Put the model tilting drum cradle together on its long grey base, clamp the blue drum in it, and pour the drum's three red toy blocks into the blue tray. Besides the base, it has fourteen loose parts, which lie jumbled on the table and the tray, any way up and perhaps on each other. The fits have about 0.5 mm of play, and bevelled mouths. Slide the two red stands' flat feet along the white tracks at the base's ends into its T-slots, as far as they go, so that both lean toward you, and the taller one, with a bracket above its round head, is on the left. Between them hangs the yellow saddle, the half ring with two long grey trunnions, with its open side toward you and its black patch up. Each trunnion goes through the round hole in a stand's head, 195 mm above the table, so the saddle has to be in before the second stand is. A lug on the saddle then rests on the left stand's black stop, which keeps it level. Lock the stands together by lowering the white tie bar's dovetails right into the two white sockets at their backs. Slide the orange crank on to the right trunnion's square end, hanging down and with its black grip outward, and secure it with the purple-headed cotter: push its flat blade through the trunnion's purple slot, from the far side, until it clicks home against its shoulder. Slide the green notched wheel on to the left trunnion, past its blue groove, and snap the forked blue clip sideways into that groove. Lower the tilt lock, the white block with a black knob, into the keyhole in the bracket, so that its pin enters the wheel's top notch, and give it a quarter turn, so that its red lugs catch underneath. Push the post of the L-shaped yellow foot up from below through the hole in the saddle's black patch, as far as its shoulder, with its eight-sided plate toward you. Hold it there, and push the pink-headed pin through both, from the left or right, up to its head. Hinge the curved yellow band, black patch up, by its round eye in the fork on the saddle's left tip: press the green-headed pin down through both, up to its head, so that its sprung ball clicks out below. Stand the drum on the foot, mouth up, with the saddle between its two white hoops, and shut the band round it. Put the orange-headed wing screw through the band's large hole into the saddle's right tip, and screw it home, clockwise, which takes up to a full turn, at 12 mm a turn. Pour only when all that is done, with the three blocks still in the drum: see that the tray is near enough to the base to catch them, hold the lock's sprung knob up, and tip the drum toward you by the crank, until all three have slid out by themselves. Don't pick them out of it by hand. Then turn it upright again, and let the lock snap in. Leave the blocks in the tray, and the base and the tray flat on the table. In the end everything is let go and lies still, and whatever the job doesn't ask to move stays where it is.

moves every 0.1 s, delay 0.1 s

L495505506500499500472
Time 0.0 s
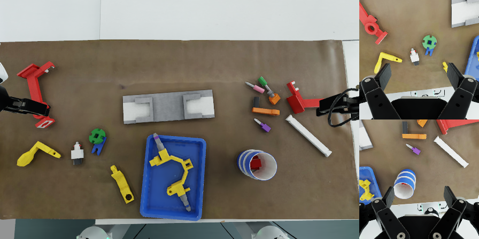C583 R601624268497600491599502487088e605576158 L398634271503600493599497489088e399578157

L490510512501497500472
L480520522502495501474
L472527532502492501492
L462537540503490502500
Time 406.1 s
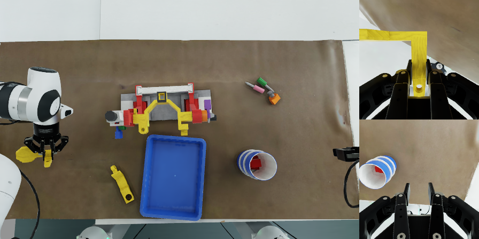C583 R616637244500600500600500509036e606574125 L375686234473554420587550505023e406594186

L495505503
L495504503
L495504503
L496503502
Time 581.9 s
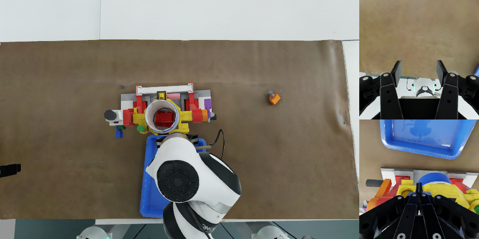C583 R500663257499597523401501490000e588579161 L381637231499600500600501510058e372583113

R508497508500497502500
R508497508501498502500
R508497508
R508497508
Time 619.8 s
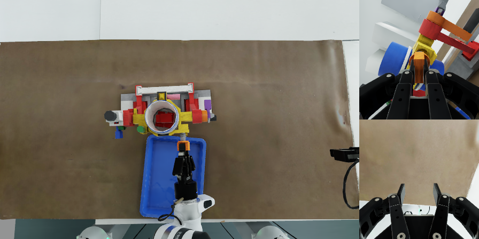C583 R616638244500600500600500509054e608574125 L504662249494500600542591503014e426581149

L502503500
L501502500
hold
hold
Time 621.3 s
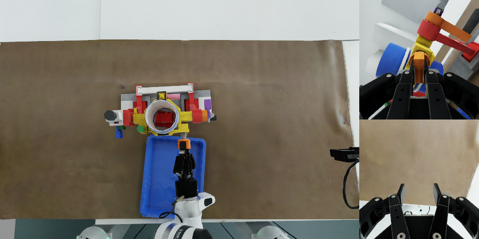C583 R616638244500600500600500509054e608574125 L504662251494499600542591503014e428581150

L500500500
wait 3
L499502500
L498503502
L497502503
L496500503
L497498503
L498496503
L501496503
L503496504
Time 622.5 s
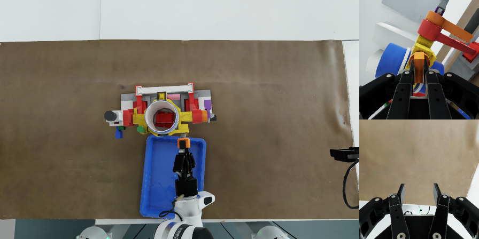C583 R616638244500600500600500509054e608574125 L504662252493499600542591503014e428581150

L504499504
L504502504
L503505503
L503507503
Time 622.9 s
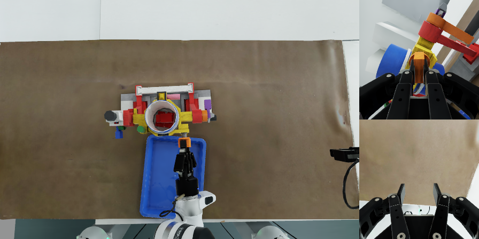C583 R616638244500600500600500509054e608574125 L505662252493499600543590504014e428582150

L501507503
L499506503
L496503503
L494502503
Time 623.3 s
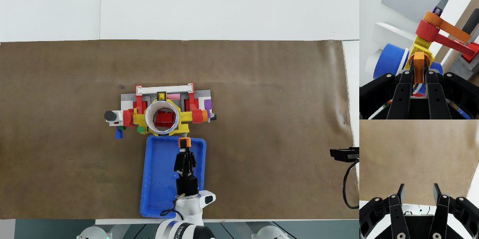C583 R616638244500600500600500509054e608574125 L505663252493500600542591503014e429582151

L493500503
L493498503
L495497502
L498496502
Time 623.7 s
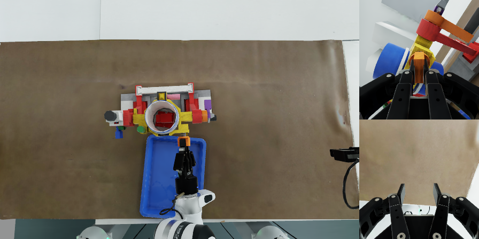C583 R616638244500600500600500509054e608574125 L504663253493499600542591504014e428582151

L499497502
L500499502
L500499502
L499499502
L499499502
L499499502
L499499502
L499499501
hold
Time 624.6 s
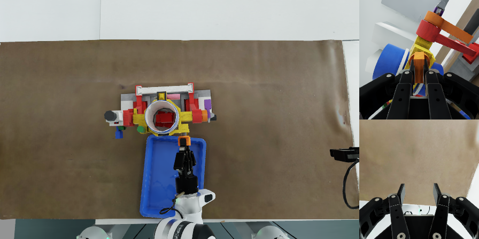C583 R616638244500600500600500509054e608574125 L505663253493500600542591503014e428582151

hold
hold
hold
hold
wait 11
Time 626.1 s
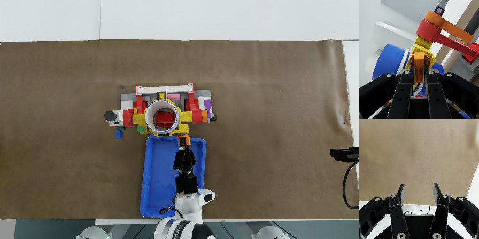C583 R616638244500600500600500509054e608574125 L504663254493500600542591503014e428582151

hold
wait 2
L500500499499500509490
L500500499499500517490
L500500500498500522490
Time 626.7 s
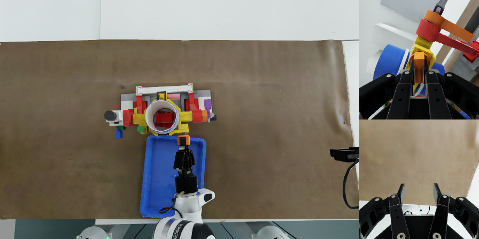C583 R616638244500600500600500509054e608574125 L504663254493500600538593502014e428582151

L500500500498500525490
L500500501498500526490
L500500501499500526490
L500500502499500526490
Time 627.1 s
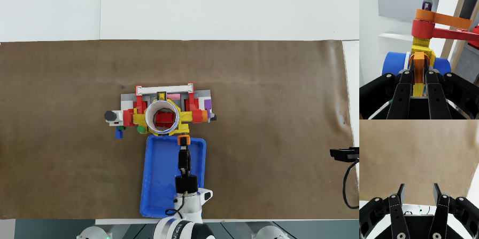C583 R616638244500600500600500509054e608574125 L504663254494500600512599500014e428582151

L500500502499500526490
L500500502499500529490
L500500502498500532490
L500500502498500534490
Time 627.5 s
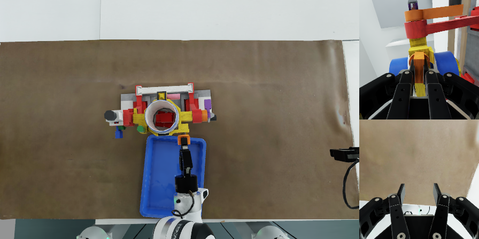C583 R616638244500600500600500509054e608574125 L504663254494500600482598499014e428582151

L500500503498500535490
L499500503499500524490
L499500502500500513490
L499500502500500505490
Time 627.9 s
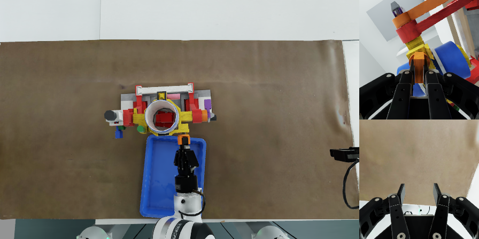C583 R616638244500600500600500509054e608574125 L504662254494501600452588497014e428582151

L499500502
L499500502
L499500502
L499500502
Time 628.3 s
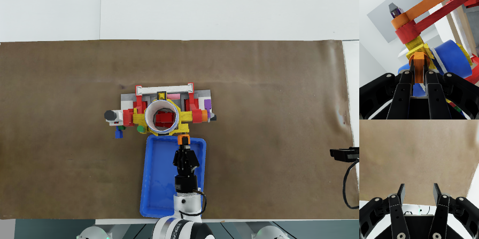C583 R616638244500600500600500509054e608574125 L504663254494500600450586497014e427581151

L500500502
L500500502500499510490
L500500501500499520490
L500500501499499527490
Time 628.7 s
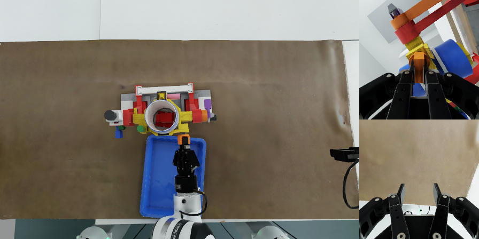C583 R616638244500600500600500509054e608574125 L504662254494500600445583497014e428581151

L500500501499499530490
L500500501499499531490
L500500501499499532490
L500500500499499538490
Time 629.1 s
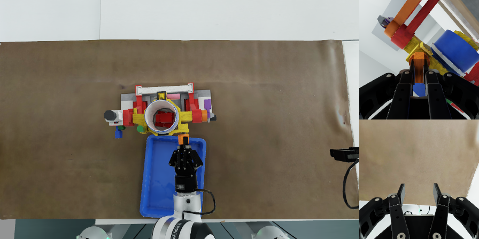C583 R616638244500600500600500509054e608574125 L504662255494500600422562495014e428581151

L500500500498499544490
L501500500498499548490
L501500500498499550490
L501500500498499551490
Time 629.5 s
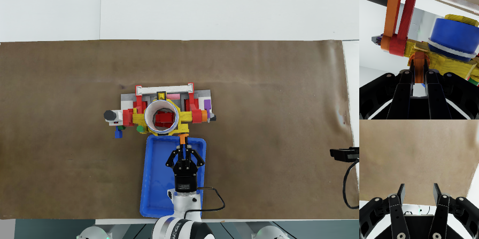C583 R616638244500600500600500509054e608574125 L504663255495500600402520495014e428581151

L501499500498499551490
L501499499498499551490
L501499499498499551490
L501499499498499551490
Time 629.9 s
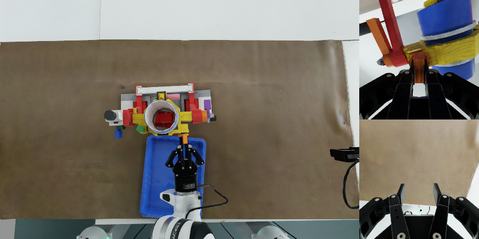C583 R616638244500600500600500509054e608574125 L504663255495500600407465495014e428581151

L501499499499499551490
L502499499498500551490
L502499499499500551490
L502499499499500551490
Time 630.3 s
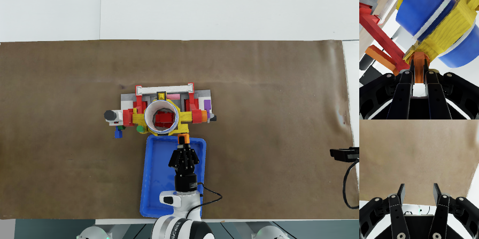C583 R616638244500600500600500509054e608574125 L504663255495501600439421497014e428581151

L502499499498500551490
L502499499499500551490
L502499499499500551490
L502499499498500550490
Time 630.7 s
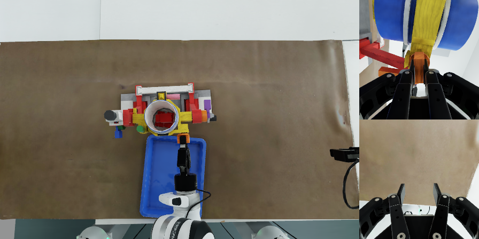C583 R616638244500600500600500509054e608574125 L504663255495501600490401500014e428581151

L502499499498500551490
L502499499498500551490
L502499499498500551490
L502499498499500535490
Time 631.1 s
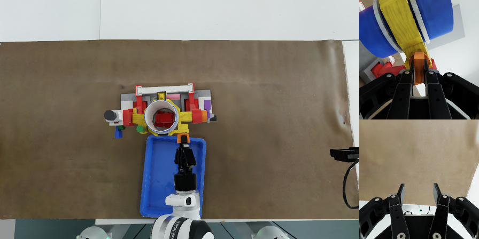C583 R616638244500600500600500509054e608574125 L504663256495501600543410503014e428581150

L503499498500499519490
L503499498501499508490
L503499498501499503490
L503499498
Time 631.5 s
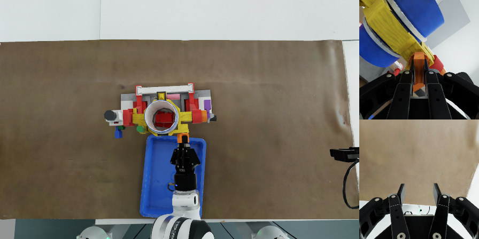C583 R616638244500600500600500509054e608574125 L504663256495501600562422504014e428581150

L503499498
L503499498
L502499498
L502499499
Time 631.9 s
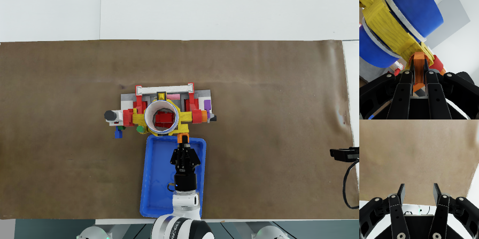C583 R616638244500600500600500509054e608574125 L504663256495501600563422504014e428582150

L502499499
L502499499
L502499499
L502499499
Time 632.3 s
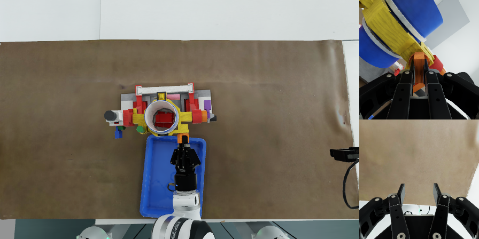C583 R616638244500600500600500509054e608574125 L504663256495500600563423503014e428582151

L502499499
L502499499
L502499499
L502500499
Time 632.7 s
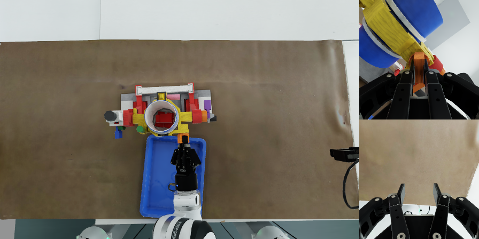C583 R616638244500600500600500509054e608574125 L504663256494500600563422504014e429582151

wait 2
L501500499500500500540
L500501498500500500540
L500501498500500500540
L498504500499500500531
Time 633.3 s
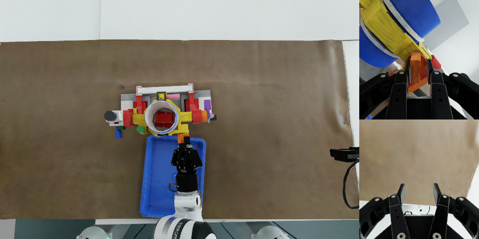C583 R616638244500600500600500509054e608574125 L505662255494499600563422503033e429582150

L494506503499500501517
L492507505
L492507505
L493507504
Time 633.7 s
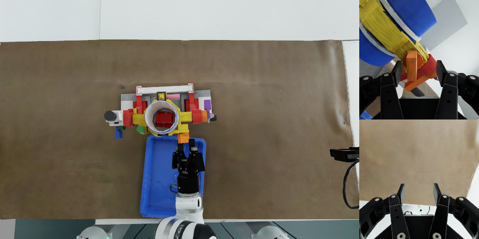C583 R616638244500600500600500509054e608574125 L506661254494498600563422502058e429582150

L495507502
L498505501
L500503500
hold
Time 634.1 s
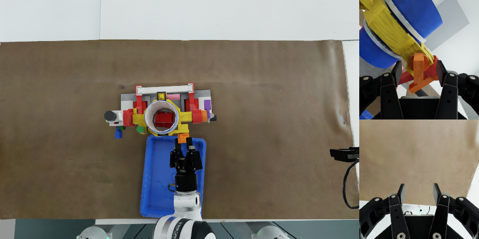C583 R616638244500600500600500509054e608574125 L504663255494499600564423504058e429582151

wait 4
L501498500
L501498500
L501498500
hold
hold
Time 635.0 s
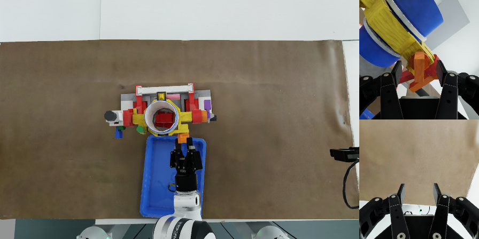C583 R616638244500600500600500509054e608574125 L504663255494500600564423504058e429582151

hold
L500498500501500477500
L501498500501500456500
L501498500502501439500
L501497500503500432500
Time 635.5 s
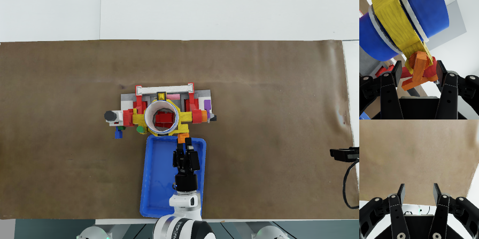C583 R616638244500600500600500509054e608574125 L504664255495500600541409502058e429582151

L501496500503500429500
L501496499504500427500
L501496499504500427500
L501496499504500426500
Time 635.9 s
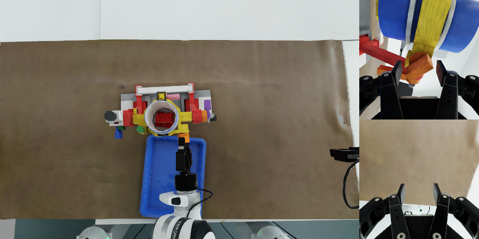C583 R616638244500600500600500509054e608574125 L504664256495500600468405498058e429582151

L501496498504500426500
L501496498504500426500
L501496498504500426500
L501496498504500426500
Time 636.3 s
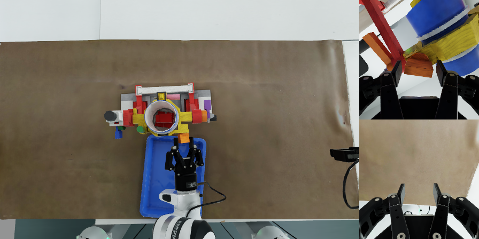C583 R616638244500600500600500509054e608574125 L504663256494500600411456495058e429582151

L500496498504500426500
L500496498504500425500
L500497498504500425500
L500497498504500425500
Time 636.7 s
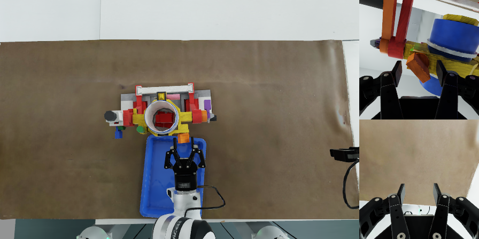C583 R616638244500600500600500509054e608574125 L504663256494500600405532495058e429582151

L500496498503499448500
L501496498502499470500
L501496498501499487500
L501496498500499494500
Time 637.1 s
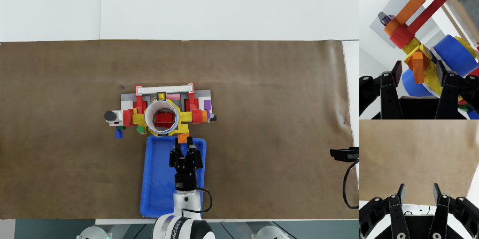C583 R616638244500600500600500509054e608574125 L504664256494500600433574496058e428582151

L500496498500499497500
L500496498
L500497498
L499499498
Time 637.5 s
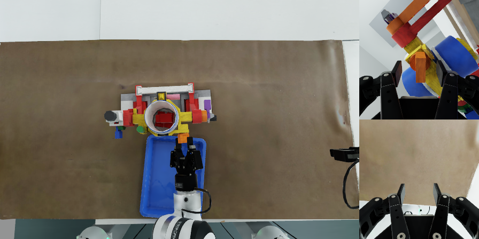C583 R616638244500600500600500509054e608574125 L504663255495500600436577497058e428582151

hold
L498501499
L498501500
hold
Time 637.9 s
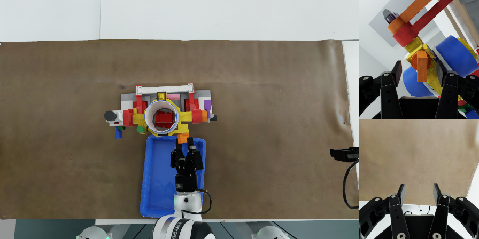C583 R616638244500600500600500509054e608574125 L504662255494500600436577496058e428582151

hold
L500500500501500500460
L500500500500500500460
L501501500500500500460
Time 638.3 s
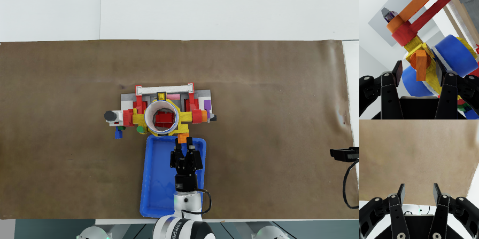C583 R616638244500600500600500509054e608574125 L504662255494500600436577496047e428582151

L501501500500500500461
L501501500500500500478
L501501500500500500485
L501501500500500500486
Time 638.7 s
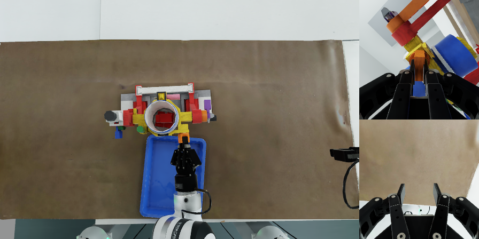C583 R616638244500600500600500509054e608574125 L504662255493500600436577496014e428582151

L501501500500500500486
L501501500500500500486
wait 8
L501500500500500515490
L501500501499500529490
L501500501498500541490
L501500501498500546490
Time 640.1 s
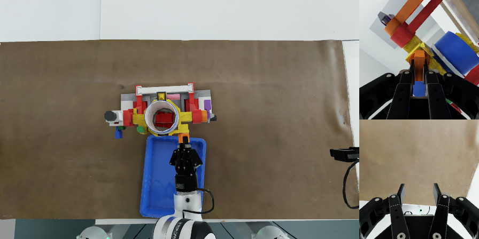C583 R616638244500600500600500509054e608574125 L504662255493500600425566495014e428582151

L501500501498500548490
L501500501497501549490
L500500501498501542490
L500500501498501534490
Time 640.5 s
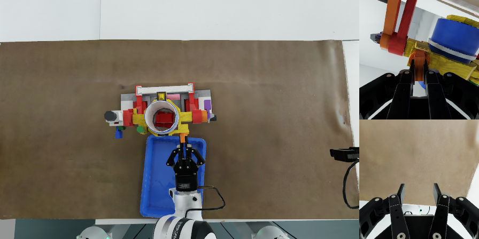C583 R616638244500600500600500509054e608574125 L504662255493500600404526494014e428582151

L500500501498501528490
L500500501499501525490
L500500501499501524490
L500500501499501524490
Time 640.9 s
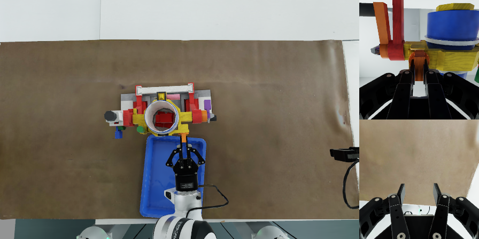C583 R616638244500600500600500509054e608574125 L504662256493500600400498493014e428582151

L501500501499501524490
L501500501499501524490
L501500501499501524490
L501500501499501524490
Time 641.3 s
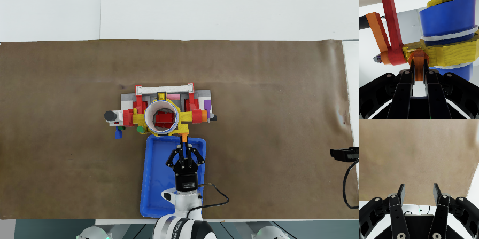C583 R616638244500600500600500509054e608574125 L504662256493499600403478493014e428582151

L500500500500500500490
L500500500500500500490
hold
hold
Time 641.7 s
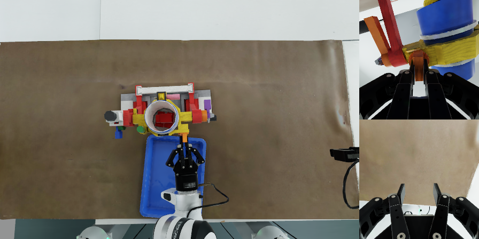C583 R616638244500600500600500509054e608574125 L504662256493499600404473493015e429582151

hold
L500500500500500501515
L500500500500500501515
L500500500500500501515
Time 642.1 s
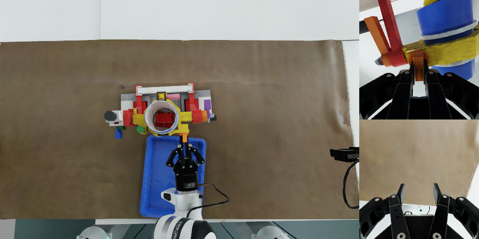C583 R616638244500600500600500509054e608574125 L504662256493499600404473493019e429582151

L500500500500500501505
hold
L498500502
L498500502
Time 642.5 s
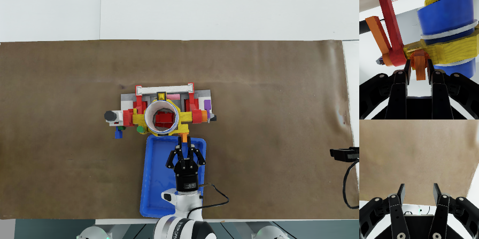C583 R616638244500600500600500509054e608574125 L505662255494499600404472494029e429582151

hold
hold
hold
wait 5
L501500494500500500513
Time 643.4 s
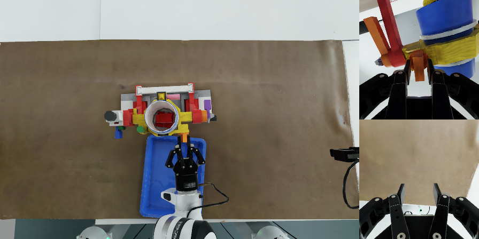C583 R616638244500600500600500509054e608574125 L504662256493499600404472493029e429582151

L501500488500500500513
L501500482500500500512
L501499477
L500499473500500500500
